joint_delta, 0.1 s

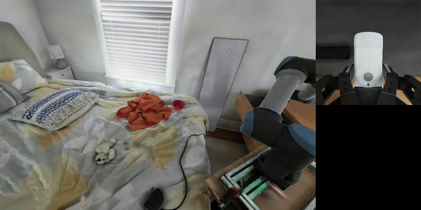R joints -253 -28 66 -127 -89 54, 362 -709 11, 1 1 -100, -80 60 0, 53. Camera -46 660 695, 74 -37 -56, -43 -90 3

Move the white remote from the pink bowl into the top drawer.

R500577478447501500460
